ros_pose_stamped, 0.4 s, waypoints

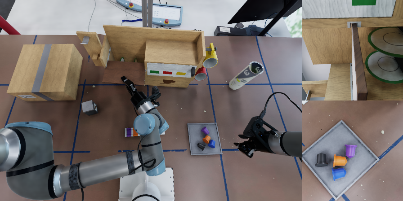R 237 -422 153, 11 13 -98, 75 -66 0, 43. L 545 109 176, 82 57 -2, -2 1 -100, 7. Camera 196 -10 811, 34 -2 -94, -2 -100 2
right_pose: {position: {x: 0.2369, y: -0.4224, z: 0.1531}, orientation: {x: -0.907, y: -0.412, z: -0.080, w: 0.037}}
right_gripper: {position: 0.0432}
left_pose: {position: {x: 0.5449, y: 0.1087, z: 0.1758}, orientation: {x: -0.628, y: 0.337, z: -0.320, w: 0.624}}
left_gripper: {position: 0.0070}

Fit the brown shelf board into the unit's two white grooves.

right_pose: {position: {x: 0.2371, y: -0.4225, z: 0.1531}, orientation: {x: -0.907, y: -0.412, z: -0.080, w: 0.037}}
left_pose: {position: {x: 0.5469, y: 0.1075, z: 0.1768}, orientation: {x: -0.628, y: 0.337, z: -0.320, w: 0.624}}
left_gripper: {position: 0.0000}
